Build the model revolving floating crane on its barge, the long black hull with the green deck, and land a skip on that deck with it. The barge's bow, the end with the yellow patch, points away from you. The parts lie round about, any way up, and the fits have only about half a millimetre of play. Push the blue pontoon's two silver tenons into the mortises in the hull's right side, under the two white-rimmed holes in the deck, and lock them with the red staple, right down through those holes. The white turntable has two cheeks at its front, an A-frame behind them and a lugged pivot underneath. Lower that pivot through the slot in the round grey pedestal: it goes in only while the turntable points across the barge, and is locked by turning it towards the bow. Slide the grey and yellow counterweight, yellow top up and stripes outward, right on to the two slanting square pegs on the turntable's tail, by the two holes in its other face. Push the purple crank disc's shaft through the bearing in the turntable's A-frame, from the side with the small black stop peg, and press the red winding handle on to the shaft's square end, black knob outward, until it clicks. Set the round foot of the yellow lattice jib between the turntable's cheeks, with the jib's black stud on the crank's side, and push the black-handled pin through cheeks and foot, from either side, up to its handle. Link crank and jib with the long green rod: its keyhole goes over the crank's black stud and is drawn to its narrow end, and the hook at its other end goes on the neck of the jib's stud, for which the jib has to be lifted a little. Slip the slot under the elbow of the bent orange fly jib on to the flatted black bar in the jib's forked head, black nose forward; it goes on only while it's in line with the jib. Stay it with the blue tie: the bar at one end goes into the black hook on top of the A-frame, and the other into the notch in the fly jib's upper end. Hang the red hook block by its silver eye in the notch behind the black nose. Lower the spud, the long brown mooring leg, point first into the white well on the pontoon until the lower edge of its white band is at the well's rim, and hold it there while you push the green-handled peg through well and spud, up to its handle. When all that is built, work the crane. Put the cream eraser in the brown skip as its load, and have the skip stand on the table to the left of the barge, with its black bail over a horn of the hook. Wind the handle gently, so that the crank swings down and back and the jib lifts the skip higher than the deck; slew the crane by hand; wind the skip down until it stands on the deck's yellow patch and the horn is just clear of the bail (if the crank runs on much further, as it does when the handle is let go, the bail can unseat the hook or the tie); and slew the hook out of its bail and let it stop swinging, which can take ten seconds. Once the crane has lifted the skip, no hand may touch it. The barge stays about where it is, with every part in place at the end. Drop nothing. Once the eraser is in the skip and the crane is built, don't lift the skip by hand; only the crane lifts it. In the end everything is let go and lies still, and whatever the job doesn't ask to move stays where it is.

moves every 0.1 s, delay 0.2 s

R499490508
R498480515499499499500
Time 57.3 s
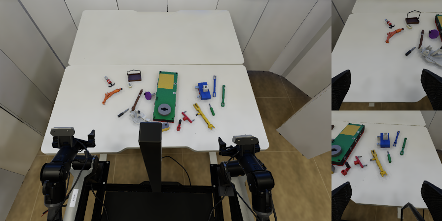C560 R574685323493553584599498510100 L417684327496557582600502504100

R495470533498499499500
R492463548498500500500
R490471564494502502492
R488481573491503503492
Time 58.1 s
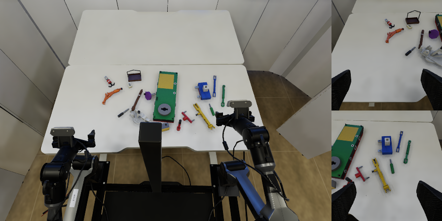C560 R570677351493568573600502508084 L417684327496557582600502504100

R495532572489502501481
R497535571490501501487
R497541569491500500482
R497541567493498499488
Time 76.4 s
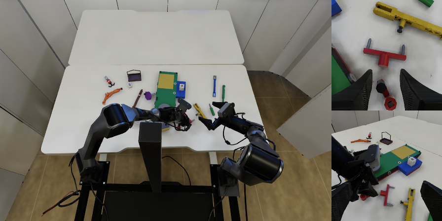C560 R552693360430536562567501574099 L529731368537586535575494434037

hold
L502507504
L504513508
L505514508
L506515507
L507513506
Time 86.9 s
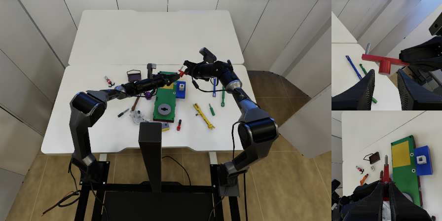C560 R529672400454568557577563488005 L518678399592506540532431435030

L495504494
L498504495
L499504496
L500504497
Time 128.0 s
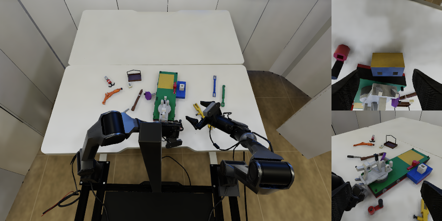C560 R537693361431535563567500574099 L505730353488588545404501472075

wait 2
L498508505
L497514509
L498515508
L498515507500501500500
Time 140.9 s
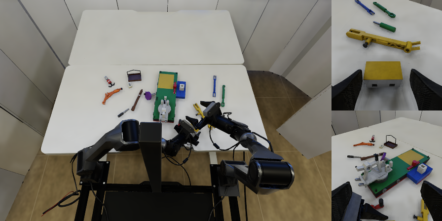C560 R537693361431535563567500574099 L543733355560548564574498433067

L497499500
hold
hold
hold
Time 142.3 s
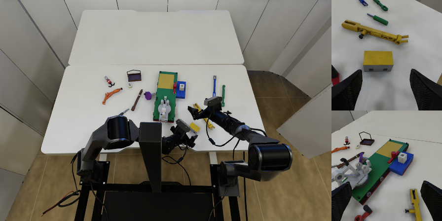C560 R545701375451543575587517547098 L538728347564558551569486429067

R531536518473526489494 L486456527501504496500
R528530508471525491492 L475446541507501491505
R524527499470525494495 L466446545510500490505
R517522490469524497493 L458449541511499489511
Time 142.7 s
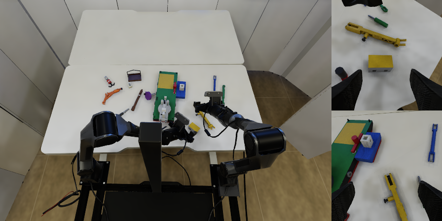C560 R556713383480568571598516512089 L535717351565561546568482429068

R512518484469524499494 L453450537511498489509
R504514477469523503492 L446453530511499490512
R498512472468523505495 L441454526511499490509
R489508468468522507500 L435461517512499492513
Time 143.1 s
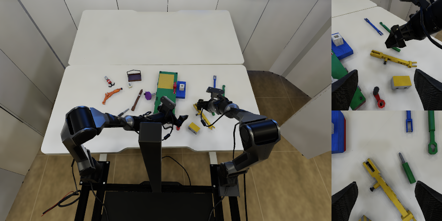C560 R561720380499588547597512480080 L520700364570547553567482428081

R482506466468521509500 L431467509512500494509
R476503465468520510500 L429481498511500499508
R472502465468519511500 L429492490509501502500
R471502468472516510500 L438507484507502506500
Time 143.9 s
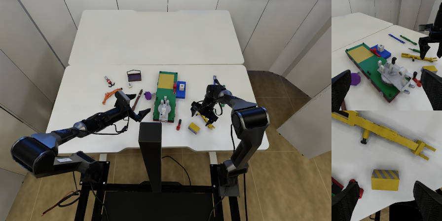C560 R549724362486598488577503436077 L476689366571534562567498425099

R495509494497501501500 L495505495
R498503497
R499502497
R499502496
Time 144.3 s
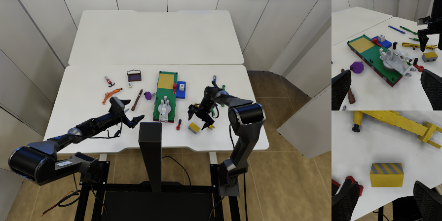C560 R546728360482597482574501433077 L471694362570538560565501424099

R500501497
R500501498
R500501498
R499501498
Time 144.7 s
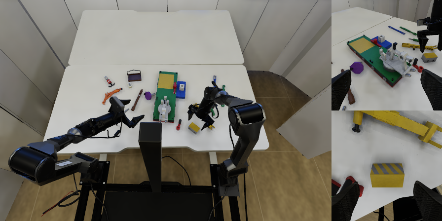C560 R546729359482597482574501433077 L471694362570537560565500424099

hold
hold
hold
hold
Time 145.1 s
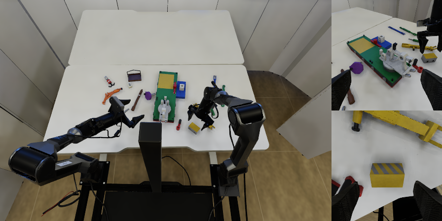C560 R546729359482597482574501433077 L471694362571537560565500424099

R499508498
R497515496
R497515498
R497514499
R497512501
R497512500
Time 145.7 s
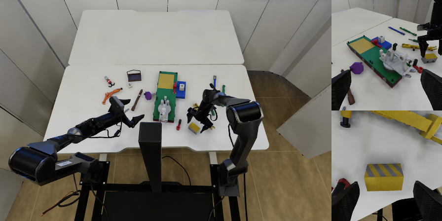C560 R545733357483596480574499432077 L471693362571537560565500424099

R498511501
R498509501
R498508501
R498508501
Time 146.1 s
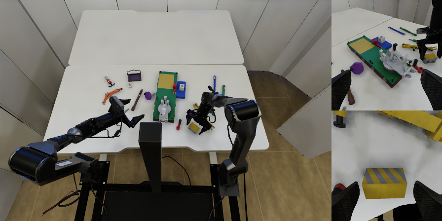C560 R544737356482596480574499432077 L471693362571537560565500424099

R498508501
R499505502
R499502502
R500501502501499500468
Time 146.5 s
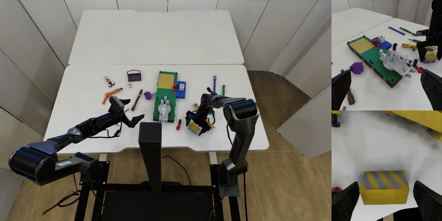C560 R544739356482596480574499432077 L471693362571537560565500424099

R500501502501499500468
R500500503501499500481
R500500502501499500489
R500500502501499500489
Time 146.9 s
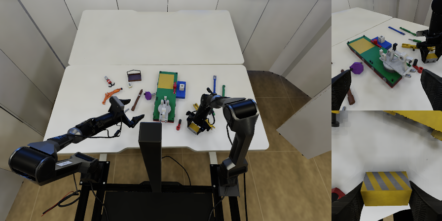C560 R544739356482596480574500432056 L471693362571537560565500424099

R500500502501499500489
R500500502
R500500502
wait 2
R500487500501498500490 L501509503498502502500
R500475499 L503518506497505504500
R498472498503489500490 L505531508495510505500
R497473496504482501490 L507540508494514506500
R495479495505474501490 L509549506494519505500
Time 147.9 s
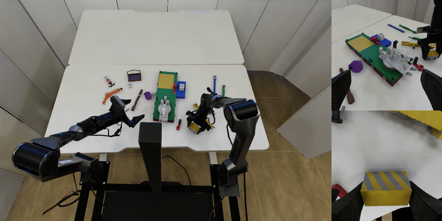C560 R544737355483597481576500434056 L471697363571541557563499422099

R495483494506469502490 L510553504494522503500
R494485494507467502490 L510550500495520500500
R494486495507467502490 L509545498495518497500
R494488495507467502490 L507535496496513496500
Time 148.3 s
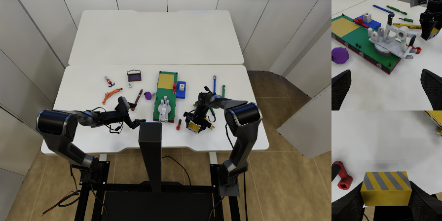C560 R541732354487597481593505463056 L474717366579550535545491411099

R495489495506467502490 L504527496496510496500
R495490495506467501490 L503514496498506498500
R495490495506466501490 L502505497500503499500
R494490495506466501490 L501500498
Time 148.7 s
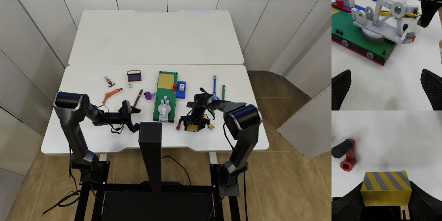C560 R539730352491598484600509499056 L475728365585548522534484407099

R494490496505466501490
R494491496505467501490
R493491497505467501490
R492490498506467501490
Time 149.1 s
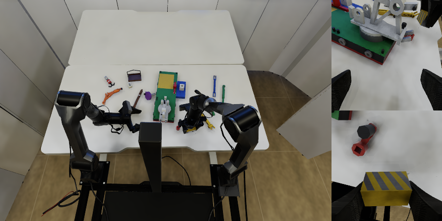C560 R536730351495599486594510533056 L476728365585548522533484407099

R492490499506467501490
R491490501506467501490
R490490502506466501490
R489490503506466501490
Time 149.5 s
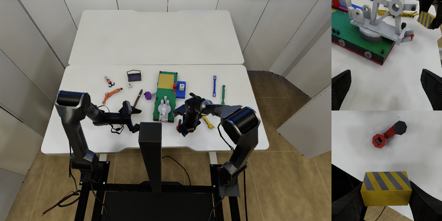C560 R534729349499599488575509565056 L476727365585548522532485407099

R488489503507466502490
R487490504507467502490
R486490504507467501490
R486490505507467501490
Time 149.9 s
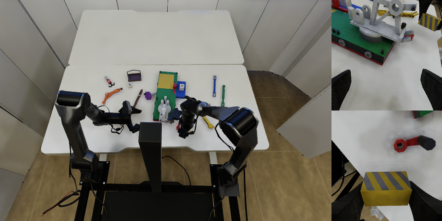C560 R531728348503600491545507589056 L476727365585548522532485407099

R485489506507467501490
R484489506506467501490
R483489506506467501490
R482489506506466500490
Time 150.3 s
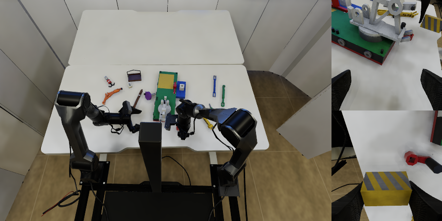C560 R527728347505600496509504600056 L476728365585548522532485407099

R482490506506466500490
R482491505506467499490
R482492505506467499490
R481492505507467499490
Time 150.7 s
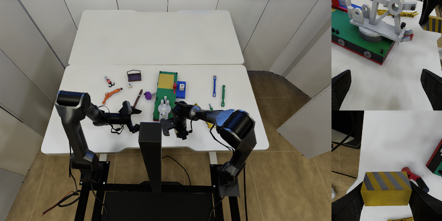C560 R522726348506600502471500596056 L476728365585548522532485407099

R480491506507467499490
R478491506507467498490
R478490506506467498490
R477490506507467498490
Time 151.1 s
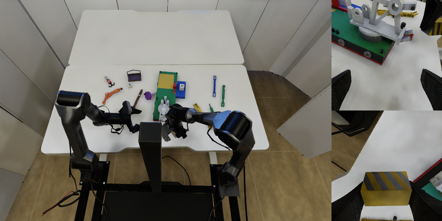C560 R516725347506599509437497578056 L476728365585548522532485407099

R477490506507467498490
R476490507507467497490
R475490508507467497490
R476491509507470497490
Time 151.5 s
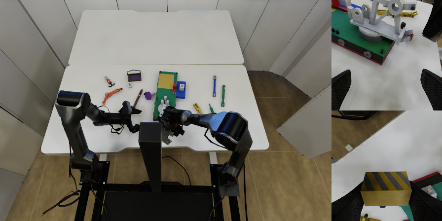C560 R510723348505599515413497549056 L476728365585548522532485407099

R478493510507472497490
R484498517506480499490
R489503523505487500490
R493501519504494501490
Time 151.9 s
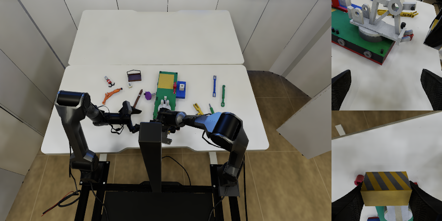C560 R503723349503598521401500517056 L476728365585548522532485407099

R496497514503498501490
R497494509
R497493507
R497493507
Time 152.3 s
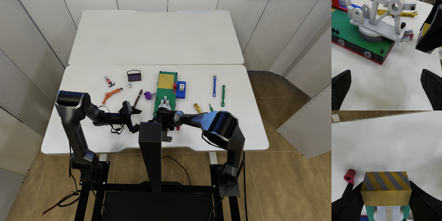C560 R501725353503597523400501508056 L476728365585548522532485407099

R497493507
R498494505
R500496503
R501498501
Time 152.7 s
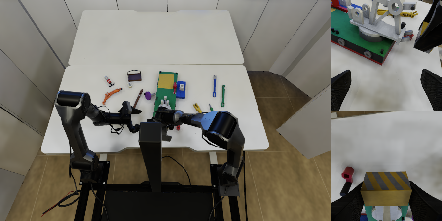C560 R501724354502597524400500508056 L476728365585548522532485407099

R500498501
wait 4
R499499502
R499499504500501500490
R499500505
R500502504
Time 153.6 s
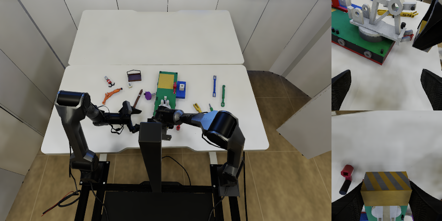C560 R500724355501597525400499508056 L476728365585548522532485407099

R501504501
R501505500
R501505499
R501505499
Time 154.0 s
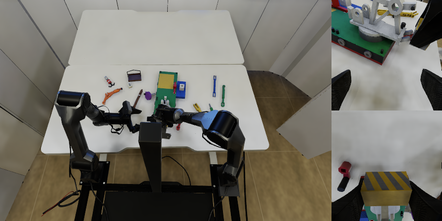C560 R500723356500597526400498509056 L476728365585548522532485407099

R501505499
R501504499
R501502499
hold
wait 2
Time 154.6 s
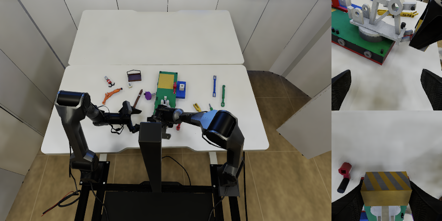C560 R500724356501597525400499509056 L476728365585548522532485407099

R500501499
R500501498
R501502498
R502502498
R502502499
R502502500
R502502500
R503502500
R502502499
R502502499
R502502499
R502502499
R502502499
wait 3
R500500501
R500501502
R499501502
hold
hold
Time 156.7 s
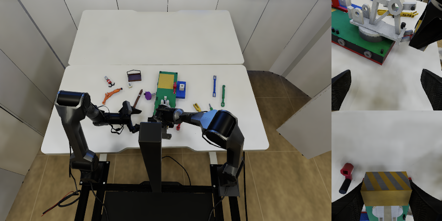C560 R501725356502597525400500510056 L476728365585548522532485407099

R498499501
R498499501
R498499501
R498499501
hold
R499500502
R499500502
R499500502
R499500502
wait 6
R498497500
R497494499
R497495499
R498495499
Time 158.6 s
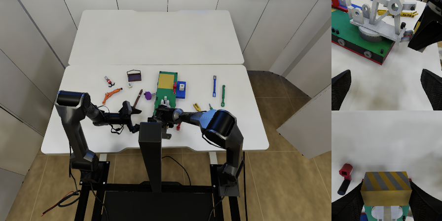C560 R501725357502597524400500509056 L476728365585548522532485407099

R499496498
R501498496
R500500500
hold
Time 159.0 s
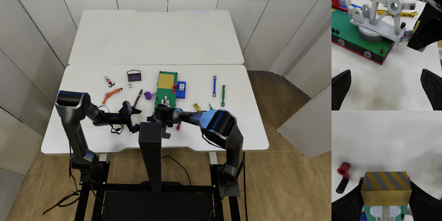C560 R500725357501597525400499510056 L476728365585548522532485407099

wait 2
R500499498
R500499498
R501500500501501500490
R501501503501503499490
R501503505501503499490
R501504506
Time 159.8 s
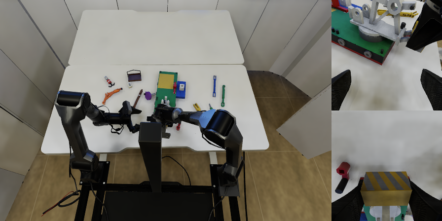C560 R500725358502597525401499510056 L476728365585548522532485407099

R501504507
R502504508
R502505507
R502505506499501501490
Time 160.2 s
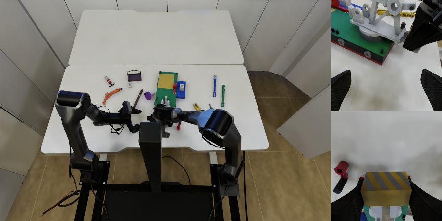C560 R500726359503597525401500511056 L476728365585548522532485407099

R501504504
R500503503
R499502501
hold
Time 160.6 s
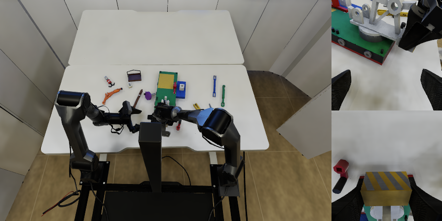C560 R501727361503597525401500512056 L476728365585548522532485407099

hold
hold
R500500499500500500514 L497501510503498503500
R501499498500500500512 L494502519506495505500
R501486494500499500508 L488504535510490509500
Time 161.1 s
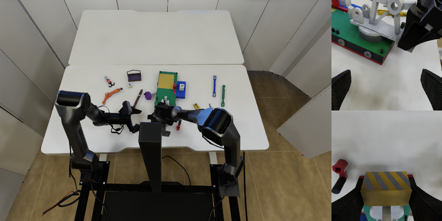C560 R500727361503597525401500512058 L476728365585548522532485407099

R501474489 L482503549514487512500
R502463487500503501500 L476501562517484516495
R504458485500508503500 L472498569518482518495
R507464490501516508500 L468494572518480521488
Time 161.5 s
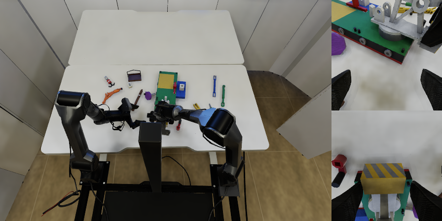C560 R499722362500596527401497511067 L472729375578552536544497410098

R510471497503523512500 L465490573517479522490
R512478506504527516500 L463486569513478524485
R515484512505529519500 L462482566509477526490
R515486519507529522500 L470483547500481524486
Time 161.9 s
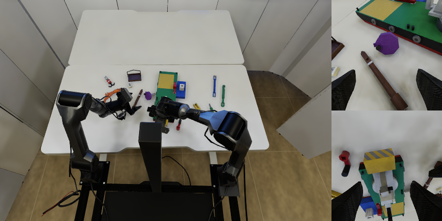C560 R500710360494595531405485527067 L462729398554557562560525424083

R515487522508529524500 L479485530492485521490
R515487523508527526509 L499491504481493512487
R516486523508526527509 L508496489478497506491
R511491514505517519505 L516497483480501499500
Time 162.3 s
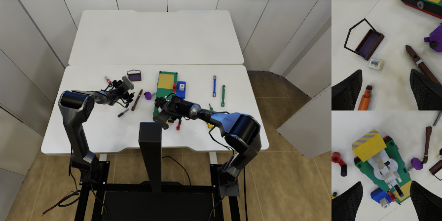C560 R504704367483589543425460552069 L452725414523568570565542437065

R512490513504515520506 L528494478481507491500
R515488513505516524505 L542490473480511484500
R519485513504517531508 L551486476483513479500
R520484511503517534506 L551485481486512478500
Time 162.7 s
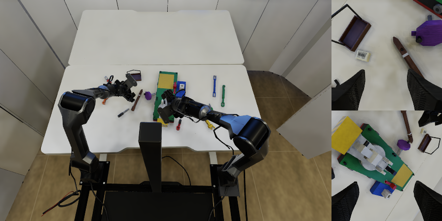C560 R509700374472579555450440562079 L456726408523582552565526429059

R520484503501513536508 L541495494493509484500
R520485496498511537505 L533507503496506490500
R519488489495508536507 L521509504498504495500
R512493487494504525505 L513505502499503498500
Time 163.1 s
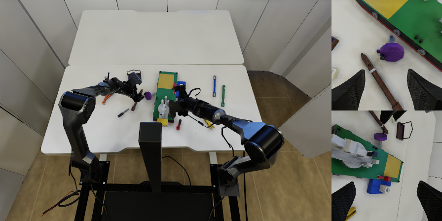C560 R516694378457562565488425565089 L470724403544582537561503421059

R512496482491503526500 L509498501500503498500
R516500475487503528505 L507496501
R521501470482505533505 L507496500
R522504469478506533500 L506497500
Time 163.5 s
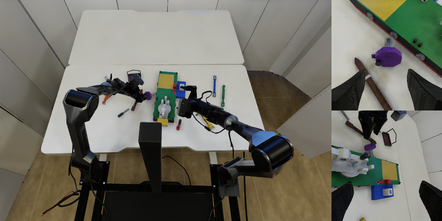C560 R522690375444549567517428567095 L472727404546582535561501420059

R522506469476507531500 L505498499
R521507474475509529500 L504499499
R521507479474512527500 L503500499
R518507484477512523500
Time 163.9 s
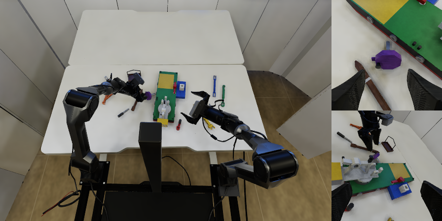C560 R530690368434540563546455576099 L473726405547581535560501420059

R516507486479511521500
R510507486483507516500
R504506485486504514500
R500506488491502508500
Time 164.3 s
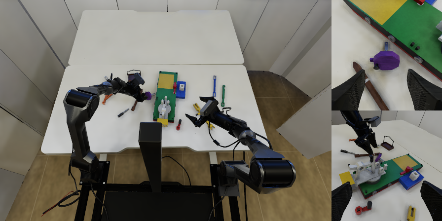C560 R537691364433536564564486575099 L474726404548581535559500419059

R499505491494501505500
R499505493496500502500
R498505494497500501500
R498505494
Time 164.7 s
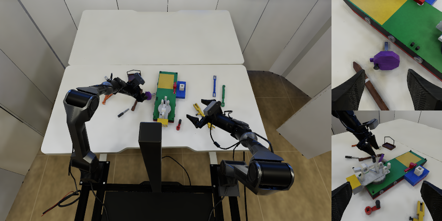C560 R538691362431535564568498574099 L474726404548581535559500419059

R498505494
R499504496
R499503497
R499502498
